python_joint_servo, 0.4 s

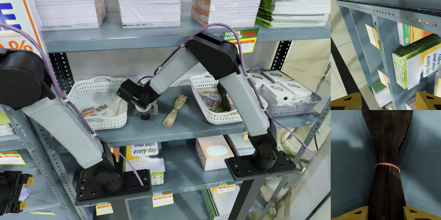R joints 57 126 78 -14 43 51, 353 109 22, 76 -8 -65, -10 -100 1, 22. L joints 103 107 55 -51 27 27, 22 482 5, 49 -11 -86, 85 -17 50, 39. Camera -348 139 521, 80 -13 -59, -16 -99 0
right.servo_j([1.001, 2.207, 1.367, -0.242, 0.747, 0.891])
right.gripper.move(0.022)
left.servo_j([1.789, 1.868, 0.956, -0.896, 0.473, 0.472])
left.gripper.move(0.039)

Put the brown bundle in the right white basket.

right.servo_j([1.001, 2.195, 1.371, -0.259, 0.735, 0.888])
right.gripper.move(0.014)
left.gripper.move(0.040)
